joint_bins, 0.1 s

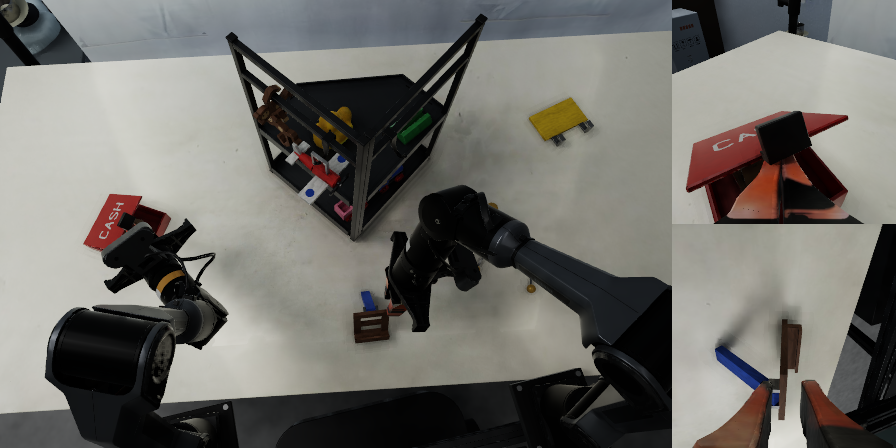R joints 31 106 -66 28 67 112, 186 -39 109, -34 26 -90, -94 -4 34, 21. L joints -19 108 -21 -58 -64 8, 348 390 89, 75 56 -35, 60 -80 -1, 0. Camera 73 59 874, 31 -2 -95, -8 -100 -1

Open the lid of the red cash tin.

128 128 128 128 128 128 54 138 123 127 138 130 131 0
